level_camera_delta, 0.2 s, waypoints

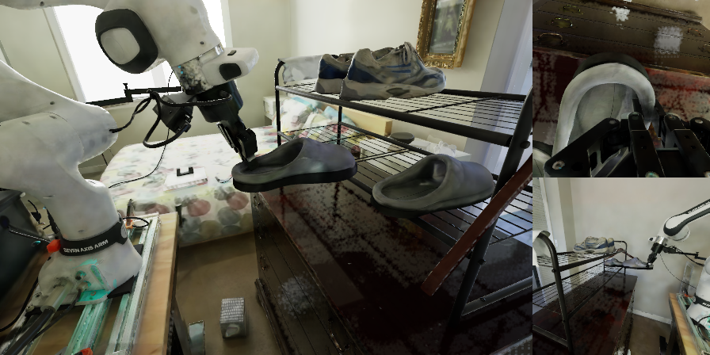R -47 190 493, 29 93 21, -49 -4 87, 16. Camera 427, -3 42 91, 100 7 0

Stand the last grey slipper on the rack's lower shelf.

R521505508501500499484
